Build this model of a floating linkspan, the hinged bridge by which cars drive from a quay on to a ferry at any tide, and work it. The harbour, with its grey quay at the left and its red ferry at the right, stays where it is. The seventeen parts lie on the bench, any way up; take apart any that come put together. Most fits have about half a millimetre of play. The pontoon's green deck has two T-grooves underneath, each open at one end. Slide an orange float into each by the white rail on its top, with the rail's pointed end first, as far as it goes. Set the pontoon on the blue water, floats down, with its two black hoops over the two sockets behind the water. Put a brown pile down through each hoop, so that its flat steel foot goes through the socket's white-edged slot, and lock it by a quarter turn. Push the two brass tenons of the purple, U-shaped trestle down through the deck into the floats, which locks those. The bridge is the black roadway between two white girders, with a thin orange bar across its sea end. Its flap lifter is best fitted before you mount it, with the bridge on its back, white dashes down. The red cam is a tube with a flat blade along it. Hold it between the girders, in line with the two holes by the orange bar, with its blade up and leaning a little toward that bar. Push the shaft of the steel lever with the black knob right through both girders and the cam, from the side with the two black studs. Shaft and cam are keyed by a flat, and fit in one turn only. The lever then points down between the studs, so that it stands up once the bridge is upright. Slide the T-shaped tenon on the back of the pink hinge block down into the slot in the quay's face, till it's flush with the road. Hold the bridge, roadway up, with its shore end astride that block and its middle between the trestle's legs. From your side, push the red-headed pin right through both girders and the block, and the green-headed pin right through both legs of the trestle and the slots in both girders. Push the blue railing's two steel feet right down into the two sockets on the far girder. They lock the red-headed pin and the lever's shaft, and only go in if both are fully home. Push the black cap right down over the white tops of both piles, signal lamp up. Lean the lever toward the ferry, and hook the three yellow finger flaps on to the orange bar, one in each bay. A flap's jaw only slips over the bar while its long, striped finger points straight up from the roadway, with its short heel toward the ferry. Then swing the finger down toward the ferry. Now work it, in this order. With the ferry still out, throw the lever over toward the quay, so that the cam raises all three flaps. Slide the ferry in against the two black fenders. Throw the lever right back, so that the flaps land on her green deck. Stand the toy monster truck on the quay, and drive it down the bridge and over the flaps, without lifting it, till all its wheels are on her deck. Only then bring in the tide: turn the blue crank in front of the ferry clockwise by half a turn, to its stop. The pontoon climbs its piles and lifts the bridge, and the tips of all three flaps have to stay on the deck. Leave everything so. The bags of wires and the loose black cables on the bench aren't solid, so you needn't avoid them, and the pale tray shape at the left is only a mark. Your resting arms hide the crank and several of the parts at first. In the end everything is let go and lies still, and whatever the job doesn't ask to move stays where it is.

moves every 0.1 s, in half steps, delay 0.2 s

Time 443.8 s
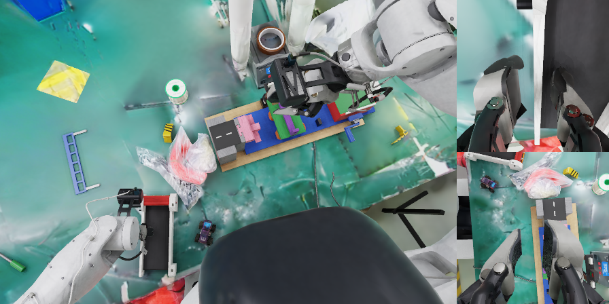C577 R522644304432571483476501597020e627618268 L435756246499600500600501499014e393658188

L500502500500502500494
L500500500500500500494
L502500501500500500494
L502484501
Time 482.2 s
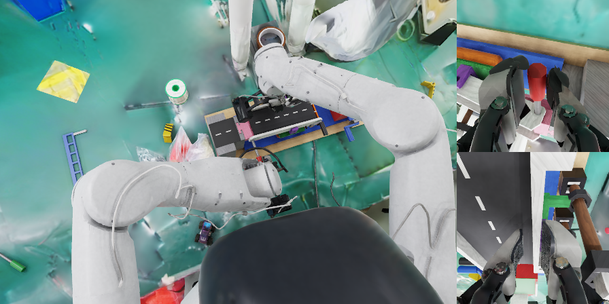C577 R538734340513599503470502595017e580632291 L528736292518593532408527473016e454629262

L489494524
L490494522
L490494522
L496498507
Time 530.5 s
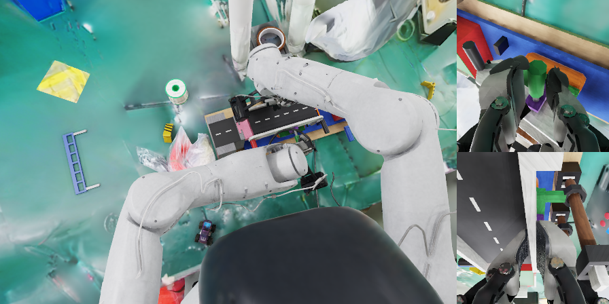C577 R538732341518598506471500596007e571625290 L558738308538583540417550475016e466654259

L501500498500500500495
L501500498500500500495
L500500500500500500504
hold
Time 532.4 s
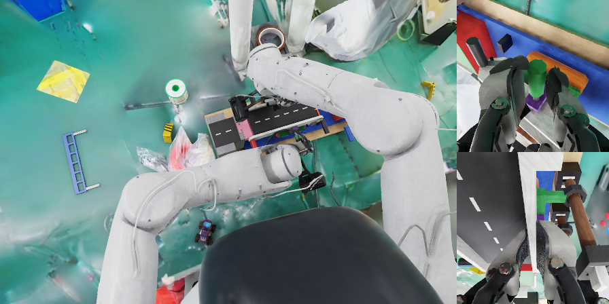C577 R538732341518598506471500596007e571625290 L558738309546578542422558476016e463654259

L493502504493500527500
L494500507496500522500
L496500507500498508500
L495502505
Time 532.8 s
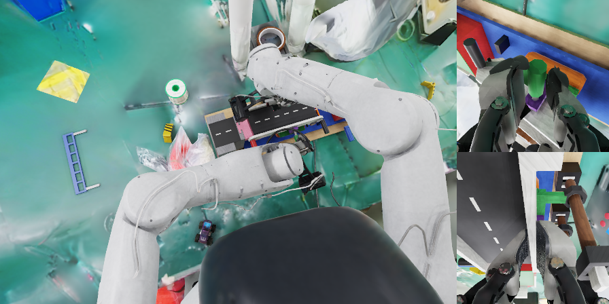C577 R538732341518598506471500596007e571625290 L558738309540583539418552475016e464654259

L495502505
L495500505
L495500505
L496502505
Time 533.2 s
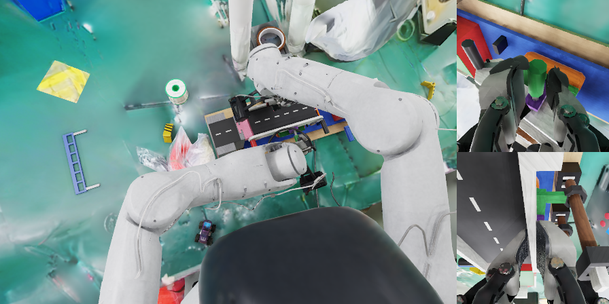C577 R538732341518598506471500596007e571625290 L558738309538584539417550475016e466653259

L497502503
L497500503
L497500503
L497500503
L497500503
L497500503
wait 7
L501500498
L504500493
L508500494
L512500495
L514500495
L516498496
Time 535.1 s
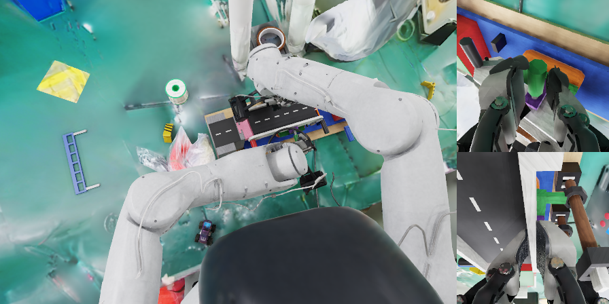C577 R538732341518598506471500596007e571625290 L557738309537584540417549474016e466653259

L513498499500502494500
L510498503500502492500
L506498502502502492500
L506496500507502481500
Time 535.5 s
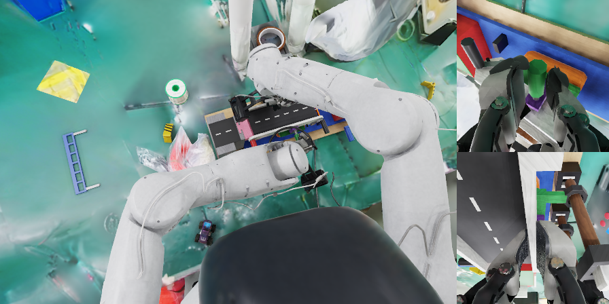C577 R538732341518598506471500596007e571625290 L558738310539583540418551474016e465654259

L506496500510502470500
L504496499509502467500
L505496497508500471500e454536485
L506498491499502498500e493516494
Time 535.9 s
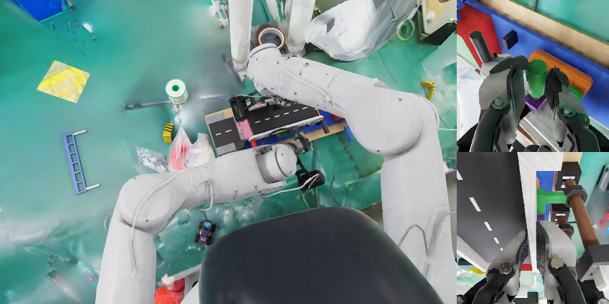C577 R538732341518598506471500596007e571625290 L558738311550575544426563477016e461656258

L509500488488502520500
L513498491488502530500
L512498493489502532500
L511498491493502519500
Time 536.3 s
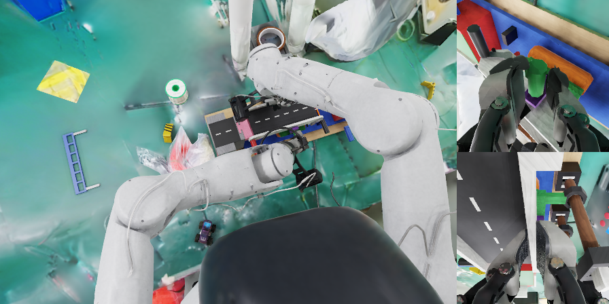C577 R538732341518598506471500596007e571625290 L557738312544579543422557476016e461657258

L510498492
L511498491
L511498491
L511498491
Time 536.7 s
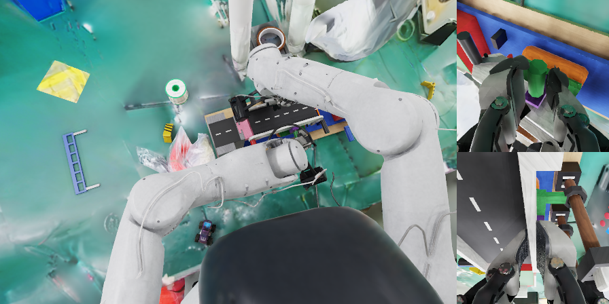C577 R538732341518598506471500596007e571625290 L558738312537584541417550474016e467655258

L511498491
L509498490
L508500492
L508500494
L505500495
L503500497
L503500497
L503500497
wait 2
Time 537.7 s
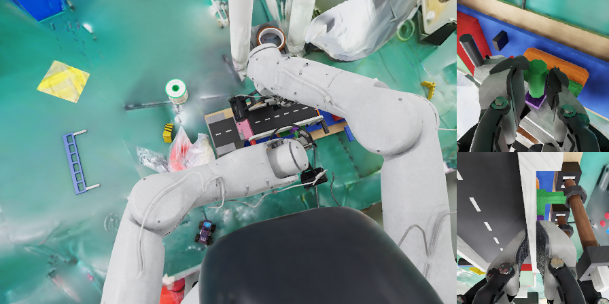C577 R538732341518598506471500596007e571625290 L558738311538583540417550474016e467655258

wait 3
L499500504
L497500510
L495500509
L494500513
